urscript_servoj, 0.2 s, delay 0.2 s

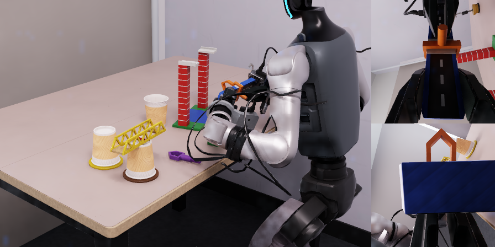R joints 5 -22 7 -32 92 54 13, 168 15 121, 35 93 10, 33 -3 -94, 9. L joints 5 33 20 -21 80 -69 29, 190 68 129, 39 -91 16, 35 -1 -94, 36. Camera -489 1169 564, 55 -75 -37, -80 -60 1
servoj([0.0908, -0.3889, 0.1195, -0.5572, 1.6087, 0.9511, 0.2231]) # right
rq_move(227) # right
servoj([0.0951, 0.5677, 0.3525, -0.3614, 1.3887, -1.1963, 0.5145]) # left
rq_move(143) # left

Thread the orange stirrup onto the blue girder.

servoj([0.0901, -0.3877, 0.1196, -0.5572, 1.6086, 0.9467, 0.2227]) # right
rq_move(173) # right
servoj([0.0951, 0.5677, 0.3525, -0.3614, 1.3887, -1.2010, 0.5145]) # left
rq_move(182) # left
